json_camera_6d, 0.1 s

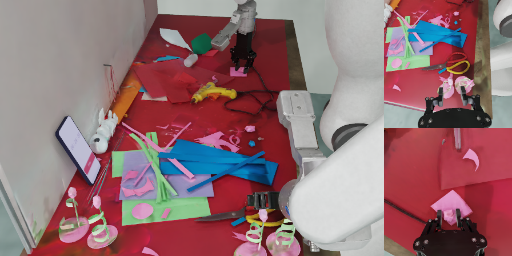R 167 -203 1376, 0 81 59, -75 -39 53, 27. L 133 115 662, -5 16 99, 100 -4 6, 34. Camera 661, 0 -81 -59
{"right": {"position": [0.167, -0.203, 1.376], "rotation": [-0.657, 0.442, -0.611, -0.754, -0.386, 0.532], "gripper": 0.027}, "left": {"position": [0.133, 0.115, 0.662], "rotation": [-0.047, -0.987, 0.156, 0.998, -0.039, 0.057], "gripper": 0.034}}

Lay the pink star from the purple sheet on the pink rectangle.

{"right": {"position": [0.166, -0.212, 1.370], "rotation": [-0.657, 0.442, -0.611, -0.754, -0.385, 0.532], "gripper": 0.028}, "left": {"position": [0.133, 0.115, 0.662], "rotation": [-0.046, -0.987, 0.155, 0.998, -0.038, 0.057], "gripper": 0.036}}
